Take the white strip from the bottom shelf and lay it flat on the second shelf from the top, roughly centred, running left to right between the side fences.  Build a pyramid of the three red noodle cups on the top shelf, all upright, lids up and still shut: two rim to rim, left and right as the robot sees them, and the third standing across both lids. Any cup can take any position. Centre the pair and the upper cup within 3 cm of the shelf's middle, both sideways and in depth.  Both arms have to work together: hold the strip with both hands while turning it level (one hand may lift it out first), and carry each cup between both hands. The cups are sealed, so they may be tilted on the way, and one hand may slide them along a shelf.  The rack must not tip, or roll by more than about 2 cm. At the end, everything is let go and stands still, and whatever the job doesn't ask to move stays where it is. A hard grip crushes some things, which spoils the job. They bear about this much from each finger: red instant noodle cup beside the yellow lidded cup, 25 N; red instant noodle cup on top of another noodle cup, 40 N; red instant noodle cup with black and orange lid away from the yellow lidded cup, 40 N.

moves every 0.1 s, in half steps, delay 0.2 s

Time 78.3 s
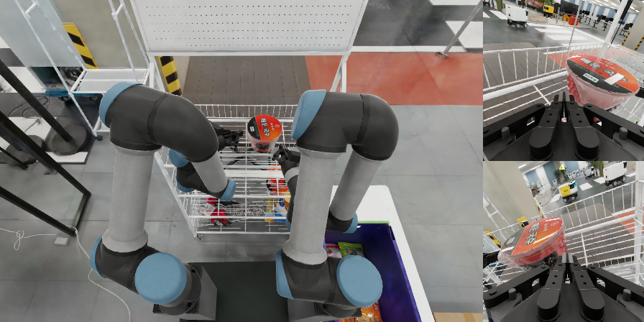C556 R542704400487532594594533502001 L501703418569537562572478434001

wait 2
R498504496 L494502491
R496504492503500500499 L486504482
R491506488 L478504473500502500499
R489508484503502500499 L473504467
R488510483 L471506463498504499499
R489512482501504498499 L469504461
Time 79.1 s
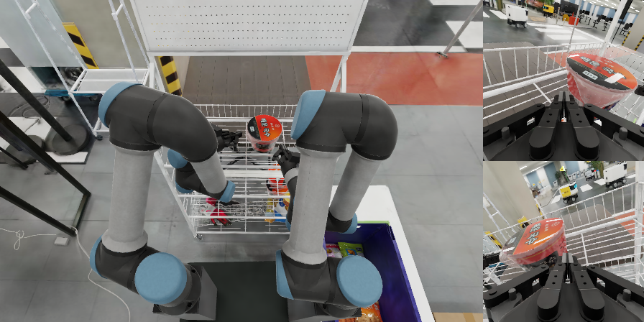C556 R542703399487531594594533502001 L499704416569537562571478433001

R489512482 L469504461
R489512482501502498499 L471504463501504498499
R489512482501502498499 L471504463
R489512482502502497499 L471504463
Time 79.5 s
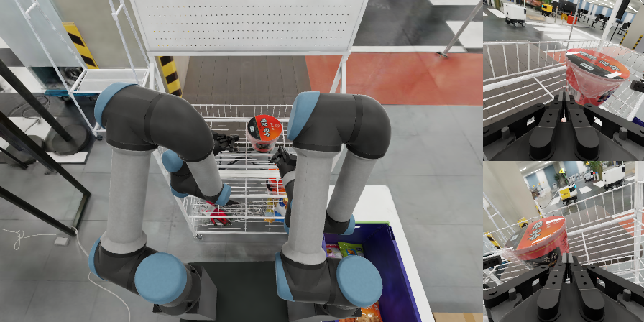C556 R540704397488530595595532501001 L496704411570537561570477433001

R489512482 L469506461500504500499
R487512480 L469508461
R487512480503502500499 L468510460
R487512480 L468510460498504499499
